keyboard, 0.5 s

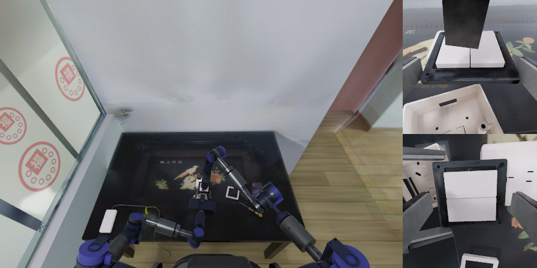R -14 1201 637, -13 99 0, 13 2 99, 71. L -17 1239 598, 9 37 92, 100 1 -10, 84. Camera 1316, -2 74 67, 100 3 0

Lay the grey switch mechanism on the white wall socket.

R> r1 w1 j1 x1 L> x16
